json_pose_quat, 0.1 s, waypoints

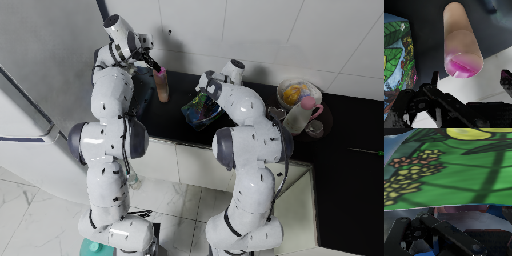R 617 -115 83, -2 30 -95, 88 -44 -16, 88. L 747 167 273, 29 -29 -91, 71 71 0, 82. Camera -121 -50 1087, 53 2 -85, 2 -100 -1
{"right": {"position": [0.617, -0.115, 0.083], "rotation": [0.137, -0.845, -0.512, -0.071], "gripper": 0.088}, "left": {"position": [0.747, 0.167, 0.273], "rotation": [0.193, 0.374, 0.904, -0.078], "gripper": 0.082}}

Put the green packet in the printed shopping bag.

{"right": {"position": [0.625, -0.139, 0.132], "rotation": [0.129, -0.848, -0.510, -0.071]}, "left": {"position": [0.746, 0.167, 0.273], "rotation": [0.193, 0.374, 0.904, -0.077]}}
